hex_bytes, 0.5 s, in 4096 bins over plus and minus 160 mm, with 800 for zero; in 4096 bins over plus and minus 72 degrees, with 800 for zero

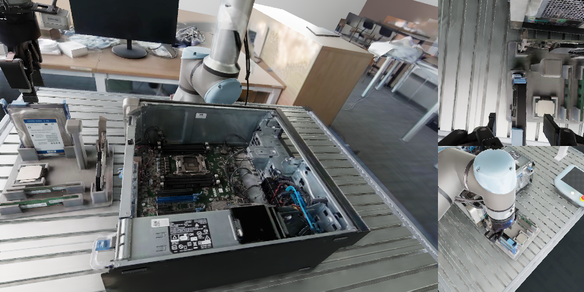R -336 308 442, -2 100 1, 31 2 -95, 59. Camera 505, 14 64 75, 98 -22 0

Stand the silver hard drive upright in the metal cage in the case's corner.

7F58048B27FE8037FCEFE
